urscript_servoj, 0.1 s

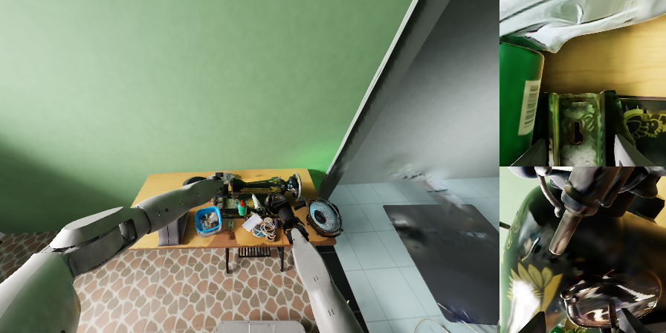R joints 8 -3 15 102 -68 -4 -16, 596 -72 140, 95 21 -23, -12 -44 -89, 45. L joints 55 38 -84 -69 107 29 -39, 708 228 18, 42 3 -91, 5 -100 -1, 43. Torso joints -275. Base. Camera 156 61 788, 71 0 -70, 0 -100 0
servoj([0.1451, -0.0536, 0.2538, 1.7777, -1.1812, -0.0774, -0.2778]) # right
rq_move(128) # right
servoj([0.9562, 0.6652, -1.4634, -1.2065, 1.8758, 0.5142, -0.6873]) # left
rq_move(133) # left
set_torso([-0.275])
set_base([0.000, 0.000, 0.0000])

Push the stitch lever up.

servoj([0.1451, -0.0536, 0.2538, 1.7714, -1.1812, -0.0773, -0.2896]) # right
rq_move(126) # right
servoj([0.9560, 0.6654, -1.4634, -1.2168, 1.8772, 0.5182, -0.6894]) # left
rq_move(130) # left
